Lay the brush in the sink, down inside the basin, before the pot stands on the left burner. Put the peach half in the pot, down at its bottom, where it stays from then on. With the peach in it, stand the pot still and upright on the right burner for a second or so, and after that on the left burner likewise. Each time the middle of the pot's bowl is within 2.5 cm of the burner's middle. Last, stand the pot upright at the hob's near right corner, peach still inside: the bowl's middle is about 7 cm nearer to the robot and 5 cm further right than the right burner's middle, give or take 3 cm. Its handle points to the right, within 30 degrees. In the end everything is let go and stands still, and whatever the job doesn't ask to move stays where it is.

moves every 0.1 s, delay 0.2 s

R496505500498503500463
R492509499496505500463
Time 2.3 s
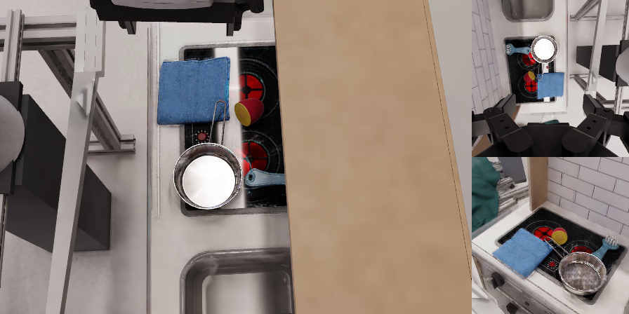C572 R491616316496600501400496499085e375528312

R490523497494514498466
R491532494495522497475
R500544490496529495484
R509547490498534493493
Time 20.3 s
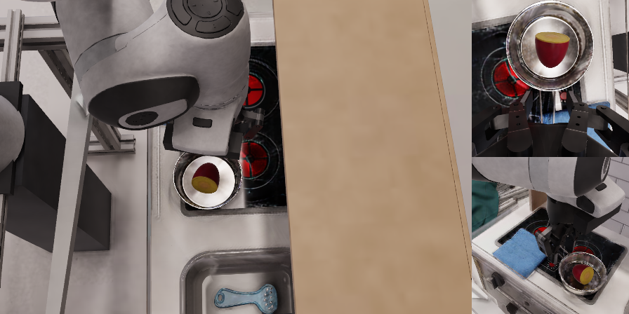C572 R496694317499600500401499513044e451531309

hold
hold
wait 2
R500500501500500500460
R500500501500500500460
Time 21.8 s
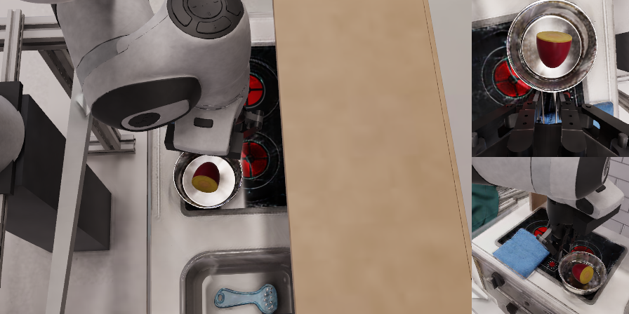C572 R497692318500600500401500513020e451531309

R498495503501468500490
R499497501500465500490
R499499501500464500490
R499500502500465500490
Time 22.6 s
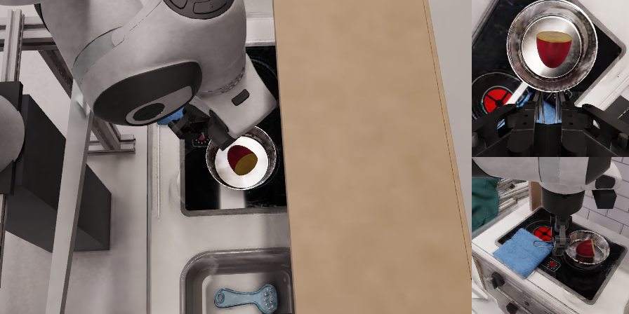C572 R495689321500600500429501430020e447530305

R501511500500495500490
R502507500
R501501499
hold
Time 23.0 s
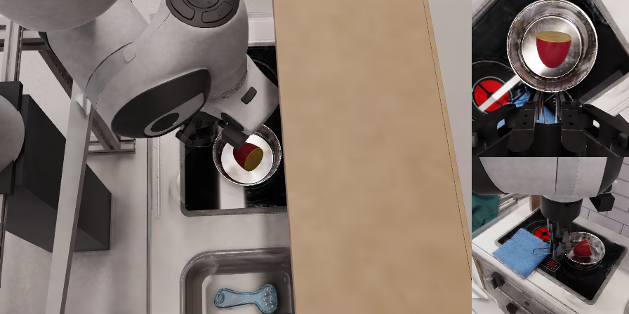C572 R495694321500600501440500420020e452533304

hold
hold
R501500500500500500514
R501500500500500500513
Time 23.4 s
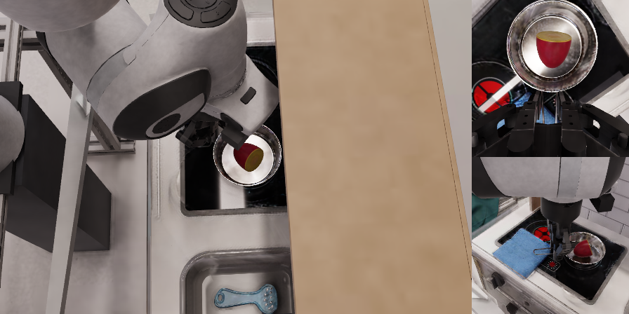C572 R495694321500600500440500420020e452533304

R501500500500500500513
R500500500500500500506
hold
hold
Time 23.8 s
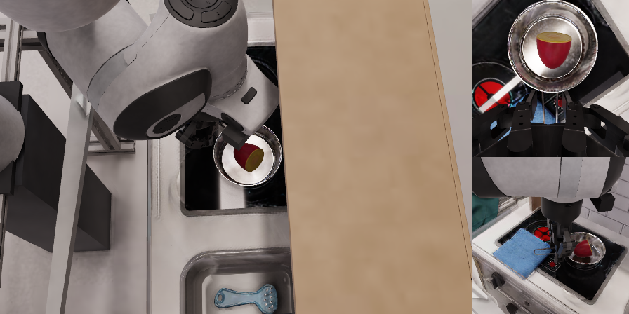C572 R496694321500600500440500420033e452533304

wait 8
R500500500500500500467
R500500500500500500467
R500499500500500500470
R500499500500500500479
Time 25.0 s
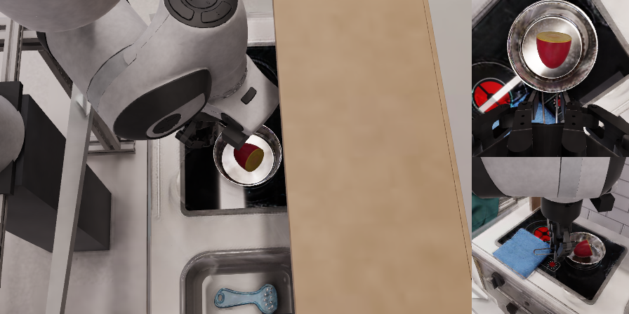C572 R495694321500600500440500420021e452533304

R500493500500500500480
R500487501500499500480
R499486508499485500490
R498490516499472500490
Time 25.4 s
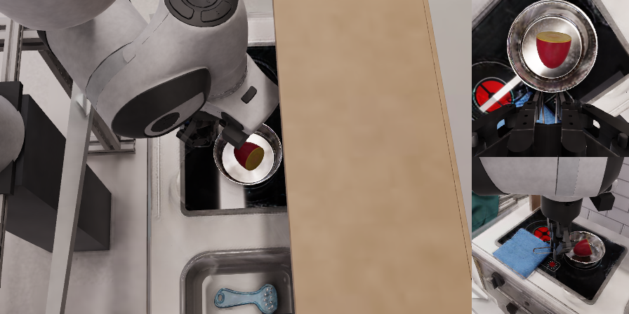C572 R496692321500600501441501420020e451532305

R498496524500466501490
R499498523500463500490
R500500521500463500490
R500503522500464500490
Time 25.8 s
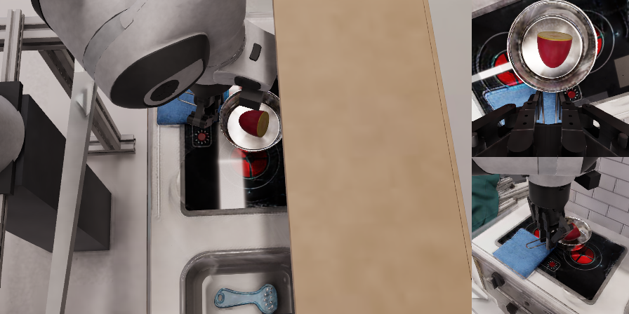C572 R495689330500600500486500401020e448530305

R501509514500477500490
R502514507500489500490
R501513501500495500490
R502508501
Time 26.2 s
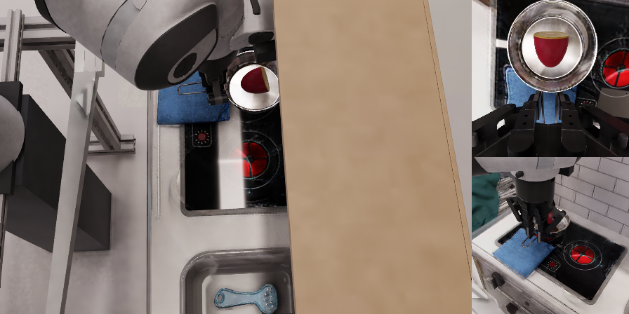C572 R494692336499600500522500403020e451532306

R500503500
hold
hold
hold
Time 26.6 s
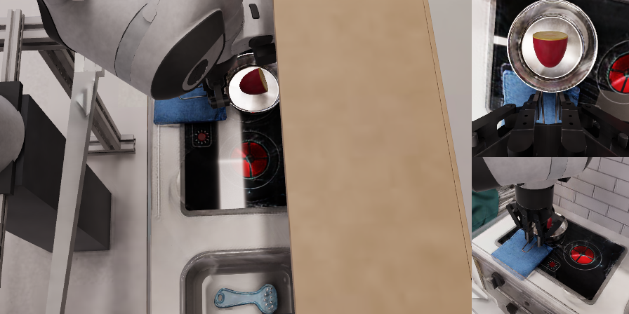C572 R494694336500600500524500403020e455534305

hold
hold
R501500500500500500514
R501500500500500500513
R500500500500500500513
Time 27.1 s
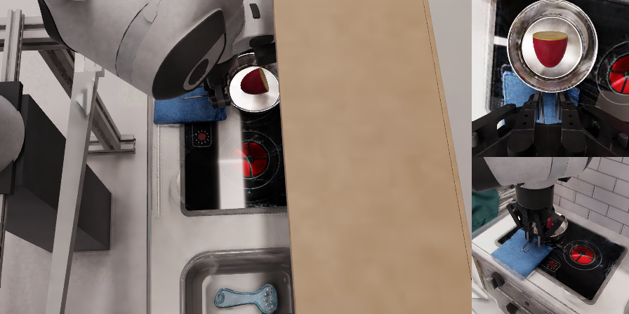C572 R494694337500600500524500403020e455534305

R499500500500500500506
hold
hold
hold
